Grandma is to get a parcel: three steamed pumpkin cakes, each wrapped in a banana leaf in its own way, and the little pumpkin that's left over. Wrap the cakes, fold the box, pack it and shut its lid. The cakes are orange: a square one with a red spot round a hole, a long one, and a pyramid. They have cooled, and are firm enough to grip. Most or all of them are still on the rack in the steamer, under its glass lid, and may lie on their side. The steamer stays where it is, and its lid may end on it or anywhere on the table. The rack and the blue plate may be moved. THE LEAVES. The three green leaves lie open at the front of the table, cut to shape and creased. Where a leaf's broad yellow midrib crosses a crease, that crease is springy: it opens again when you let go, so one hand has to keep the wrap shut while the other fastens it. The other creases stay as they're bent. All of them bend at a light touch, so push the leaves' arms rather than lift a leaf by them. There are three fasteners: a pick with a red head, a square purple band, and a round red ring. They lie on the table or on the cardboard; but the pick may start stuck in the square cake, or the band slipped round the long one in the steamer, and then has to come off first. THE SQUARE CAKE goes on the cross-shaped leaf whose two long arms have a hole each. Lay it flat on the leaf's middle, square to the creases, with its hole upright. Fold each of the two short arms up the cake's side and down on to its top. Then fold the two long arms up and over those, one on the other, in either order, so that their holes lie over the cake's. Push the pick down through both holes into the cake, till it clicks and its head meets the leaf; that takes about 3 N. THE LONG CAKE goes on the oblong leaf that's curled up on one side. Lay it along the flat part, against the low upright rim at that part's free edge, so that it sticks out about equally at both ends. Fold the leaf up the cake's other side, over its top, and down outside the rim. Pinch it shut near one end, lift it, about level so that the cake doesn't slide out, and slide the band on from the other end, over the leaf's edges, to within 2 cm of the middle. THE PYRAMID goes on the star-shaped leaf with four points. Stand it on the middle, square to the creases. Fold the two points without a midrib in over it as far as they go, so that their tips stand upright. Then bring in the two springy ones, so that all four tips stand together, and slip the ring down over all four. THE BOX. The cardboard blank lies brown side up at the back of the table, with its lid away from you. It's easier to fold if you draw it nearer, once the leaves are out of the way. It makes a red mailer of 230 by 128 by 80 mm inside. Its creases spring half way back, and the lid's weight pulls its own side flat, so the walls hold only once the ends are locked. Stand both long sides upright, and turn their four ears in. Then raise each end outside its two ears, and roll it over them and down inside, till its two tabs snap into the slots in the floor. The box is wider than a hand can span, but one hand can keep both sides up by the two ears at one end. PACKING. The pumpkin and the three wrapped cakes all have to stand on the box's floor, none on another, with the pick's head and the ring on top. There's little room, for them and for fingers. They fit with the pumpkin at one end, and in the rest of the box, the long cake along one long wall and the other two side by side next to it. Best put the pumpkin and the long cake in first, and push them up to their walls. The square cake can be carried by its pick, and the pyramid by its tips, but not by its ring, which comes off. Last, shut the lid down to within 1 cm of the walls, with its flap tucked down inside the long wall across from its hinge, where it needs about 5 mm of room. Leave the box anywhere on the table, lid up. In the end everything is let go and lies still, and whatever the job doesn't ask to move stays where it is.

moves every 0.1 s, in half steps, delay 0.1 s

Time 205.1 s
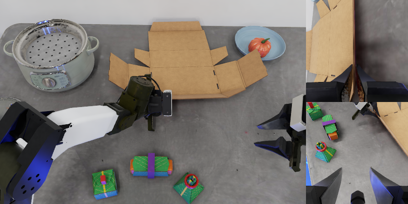C555 R566628317435572526536499593043 L513661367546561564505571430003

R501472515507494508500 L496506499
R498474511509496507500 L496506499
R493478509509496507500 L496506499
R491478510509498507500 L496506499
R491480510509498507500 L496506499
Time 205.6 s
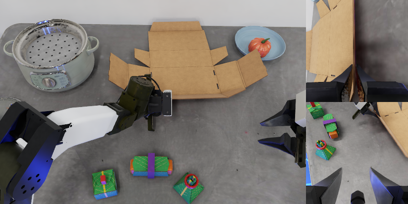C555 R568627318435572524533499594043 L513661367546561564505571430003

R491480510509498507500 L497504499
R491480510509500507500 L497504499
R491480510509500507500
R491480510509498507500
R490480508507498508500
R490480508510498509500
R490480508510500509500
R491480510509500507500
R491478510509500507500
R490478508510500509500
R490478508510498509500
R491478510509498507500
R491478510509500507500
R491478510510500509500
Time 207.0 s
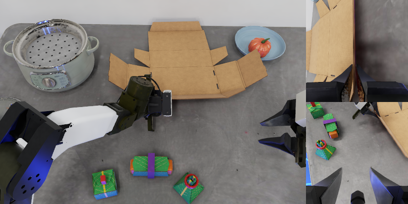C555 R568627318435572523533499594043 L513662367546561564505571429003

R490480508509500507500
R490480508509500507500
R490480508508500510500
R490480508508498510500
R490480508509498507500
R488480508510500509500
R489480510510500509500
R489478510509498507500
R490478508507500508500
R490478508508500510500
R490480508507500508500
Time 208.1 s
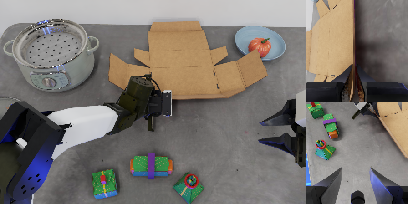C555 R568627318435572524533499594043 L513662367546561564505571429003

R491480510507500508500
R491480510508500510500 L497494492485502501499
R491480510510500509500 L494486483470502500499
R490480508509500507500 L491486469461502499499
R490480508509500507500 L491488463459504497499
R490480508507500508500 L496490457459506497499
R490480508507498508500 L497490455456506496499
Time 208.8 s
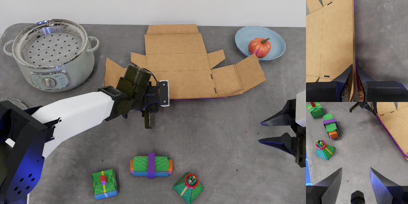C555 R568627318435572524533499594043 L510659363546575549506552415003

R490480508507498508500 L497490448456506496499
R491480510510500509500 L498492446458506496499
R491480510510500509500 L497494442458506496499
R491480510510500509500 L498494439458506496499
R488478508509498507500 L491494438460506495499
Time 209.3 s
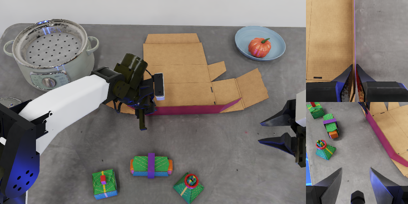C555 R568627318435572523533500594043 L507658353547586521505521402003

R488478508509498507500 L487494439462506494499
R490480508510498509500 L474494437475506496499
R491480510510500509500 L462494433488506496499
R491478510510500509500 L467496448495506498499
R486488526498506511500 L464494458
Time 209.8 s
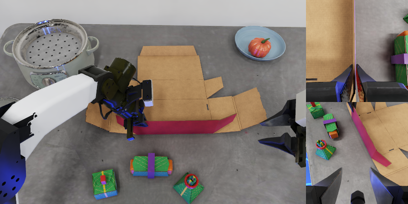C555 R568627318435572523533500594043 L500657338548588502504500400003

R481496543488514515500 L457494456503504497499
R481496543488516515500 L461494461
R484494544486518515500 L462494464503504497499
R481496549482520515500 L456494460505504496499
R482496545486516513500 L462494464503504497499
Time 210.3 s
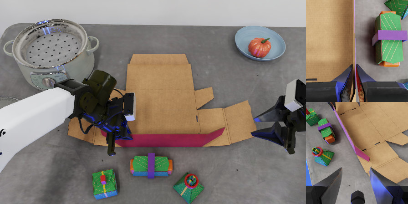C555 R566630324434572519542515589043 L489657328549587500502499400003

R481498549482520515500 L474494469
R479502556477524519500 L482494468
R478506563473526520500 L489494468
R478504563473526520500 L492494471
R476502564473526520500 L498494484
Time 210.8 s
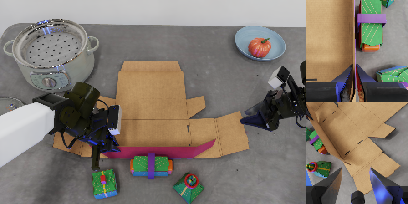C555 R563636336432573514557539572043 L482658318549587500502499400003

R474502564473526520500 L502494495
R474502564473526520500 L506494500
R473504562471526521500 L506494500
R475504562472526523500 L506494500
R474504560472526523500 L504494501
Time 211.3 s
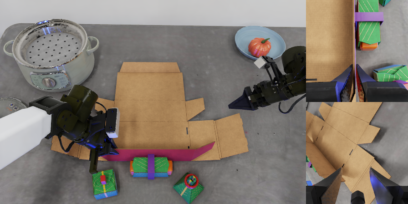C555 R560643349430571508566560546043 L481658318549587501502500400003

R478492541485518518500 L506494500
R479490537486516515500 L504494501
R479490543487516517500 L504494501
R479496543485516518500 L504494501
R482492527491510516500 L504494501
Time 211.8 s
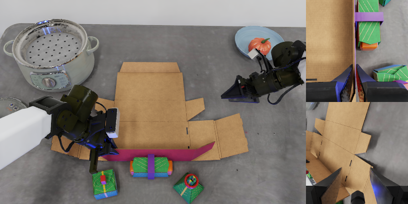C555 R558646356428569507568569526043 L481658318549587501502500400003

R483486525495508515500 L506494500
R484486527495508515500 L504494499
R484488527495508515500 L504494499
R485488524496506512500 L504494501
R485488522496506512500 L504494501
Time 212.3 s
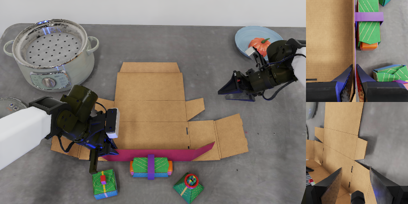C555 R557648361426567506567573514043 L481658318549587501502500400003

R485488522496506514500 L504494501
R485488522496506514500 L504496501
R487484517500504513500 L504494501
R488482513504502511500 L504496501
R489482510506500511500 L504496501
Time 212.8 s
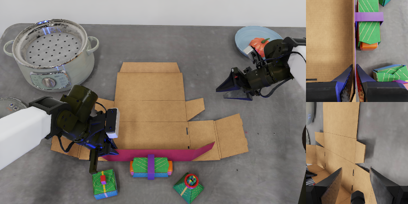C555 R556649363425566505566574507043 L481657318549587501502500400003

R489482510506500511500 L504496501
R489482510506500511500 L504496501
R489482510506500511500 L504496501
R489482510506500511500 L504496501
R489482510506500511500 L504496501
R493486509505500507500 L504496501
R496492506 L504496501
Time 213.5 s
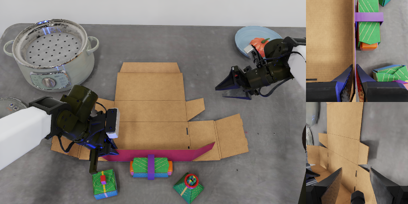C555 R555648363423564506564576508043 L482657318549587501502500400003

R497496503 L503496501
R496498501
R496498501
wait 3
R489526504498498501500
R479554505495498498500
R476564504492498496500
R476560504492500494500
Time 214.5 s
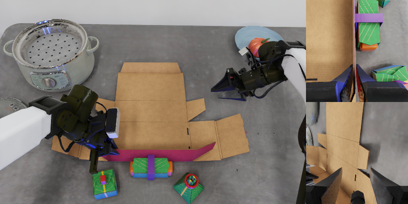C555 R552653364423563504563577507043 L482657317549587500502500400003

R479552505494500494500
R480548505495500493500
R488532502496500495500
R485516501
R481510500
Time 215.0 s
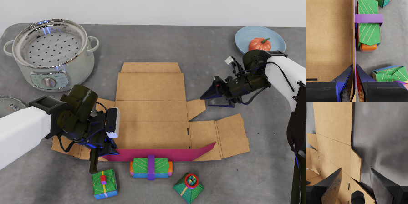C555 R547662365424565501565576505043 L482657317549587500502499400003

R479508501
R488504502
R494502500
R491504499
R487502500
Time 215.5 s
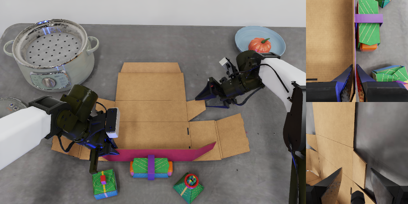C555 R543664365424565500565576504043 L482657317549587500502499400003

R485498501
R488498502
R494498502
hold
R504498501
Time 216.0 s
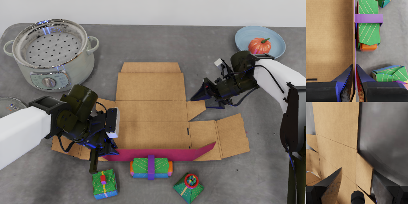C555 R539664364424565500565576503043 L482657317549587500502499400003

R504498501
R503498501
R503498501
R503498501
R503498501
R503498501
R503496501
R504498501
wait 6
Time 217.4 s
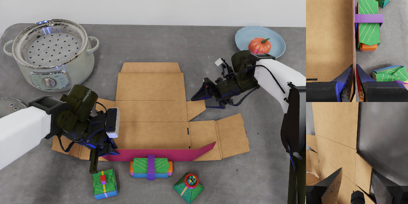C555 R540664365425566501566575504043 L482657317549587500502499400003

hold
R500500500500500500495
R500498500500500500495
R500500500500500500494
R497498499500500500494
R497498499501500502494
R498498501501500502494
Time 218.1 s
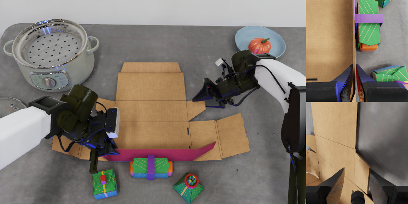C555 R540664364425567501567575504034 L482657317550587500501500400003

R496498501501500502494
R496498501501500502494
R496498501501500502494
R496498501501500502494
R496498499501498502494
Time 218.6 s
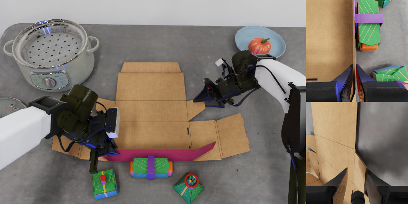C555 R540664364425567501567574504024 L482657317550587500501500400003

R496498499501498502494
R496496499501500502494
R496498501501500502494
R496498501498500501494
R496498501498500501494
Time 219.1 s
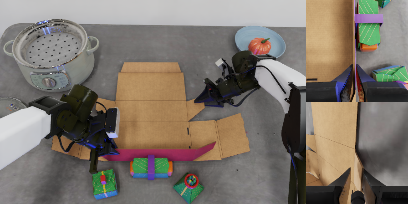C555 R540664364425567501567574504013 L482657317550587500501500400003

R496498501501500502495
R496500499501500502495
R496500499499500503495
R496498501
hold
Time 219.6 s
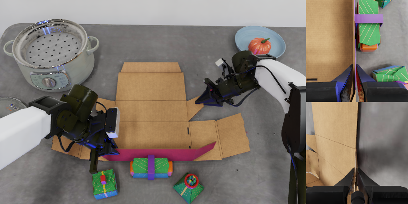C555 R540664364425566501566575504003 L482657317550587500501500400003

hold
hold
R499492496517494500507
R499484490532492501500
R500480487544488504500
R498480488544484504500
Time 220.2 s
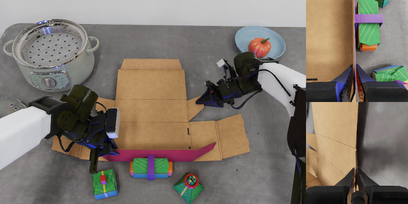C555 R540663363425565507566574514003 L482657317550587500501500400003

R500482487542480506500
R501482485541476509500
R500484483540474511500
R500486483540472511500
R501486485540472511500
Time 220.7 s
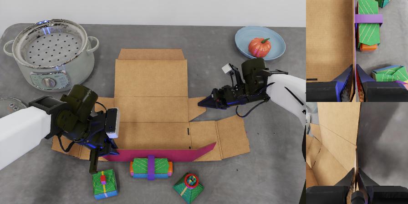C555 R541659359419557514556569547003 L482657317550587500501500400003

R501486485540472511500
R499488485540472511500
R499490485539470510500
R499490485539470510500
R498492484539470510500
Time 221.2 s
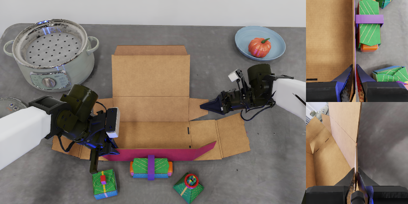C555 R542658356412547511538555574003 L482657318550587501502500400003

R499496485539470508500
R497496486538470506500
R497496486537472504500
R499496485539472501500
R498496484540474501500
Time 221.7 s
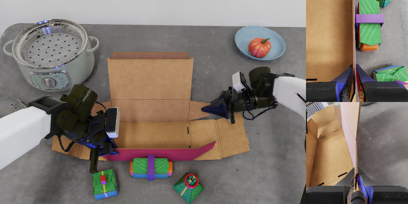C555 R543657354410543505521534592003 L482657318550587501502500400003

R498498484540476499500
R498500484540478499500
R498498484541478496500
R498498488527486497500
R498498494512494498500
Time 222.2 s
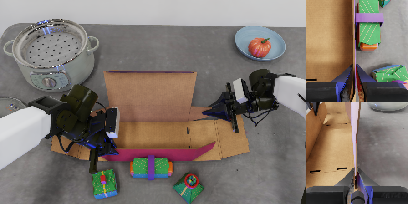C555 R543657351410543502505505600003 L482657317549587500502500400003

R499500496
R499500496
R499500496
R499500496
R499500496
R499500496
R499500496
R499500496
R499500496
R499500496
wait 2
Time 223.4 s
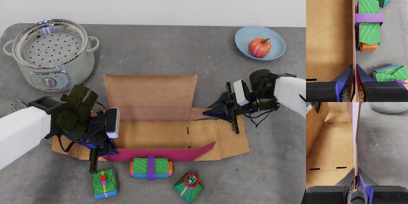C555 R543657351410544503503501600003 L482657317549587500502499400003

hold
hold
R497500499500500500514
R497500499500500500507
hold
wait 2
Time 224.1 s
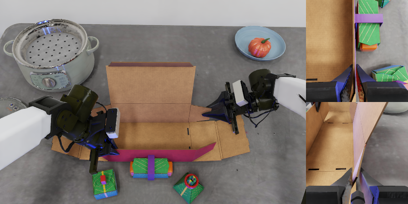C555 R543657351410544503503500600010 L482657317549587500501499400003

hold
hold
R489498500499498496500
R477498500500494489500
R466498499501492485500
R459494497501492485500
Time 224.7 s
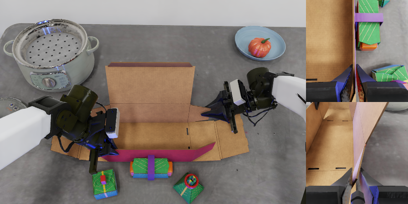C555 R541658351414550501501499600010 L481657317548587500502499400003

R469492496500494494500 L507498502
R469494496501496496500 L507498502
R466494495499496496500 L509498501503504497499
R465496495500494494500 L509496501
R475496496 L507496502
